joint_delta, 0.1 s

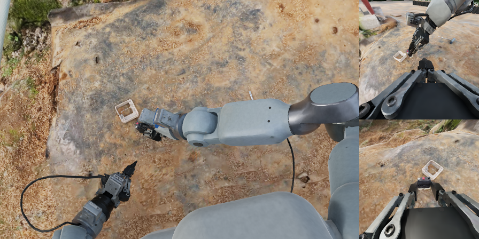R joints -15 69 -75 77 61 -17 12, 404 115 75, 31 54 -79, 87 -49 0, 33. L joints 102 -57 -24 -99 -9 -11 26, 278 150 159, 62 -62 -48, -71 -71 0, 0. Camera 105 58 1447, 21 -5 -98, -22 -98 0

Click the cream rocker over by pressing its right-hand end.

R501498499497497501500487
